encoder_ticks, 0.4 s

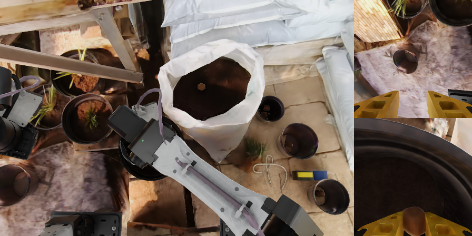R joints 52 108 83 -58 9 32, 249 32 241, 19 0 -98, 33 -94 7, 17. L joints 5 79 84 -88 -23 21, 230 334 390, 7 40 -92, -25 -88 -40, 25. Camera 166 -21 881, 22 1 -97, 1 -100 -1
2644,3277,2989,1384,2154,2416,17,2099,2952,3002,1042,1792,2286,25

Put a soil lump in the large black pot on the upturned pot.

2652,3261,2928,1477,2139,2415,12,2099,2952,3002,1042,1792,2286,26
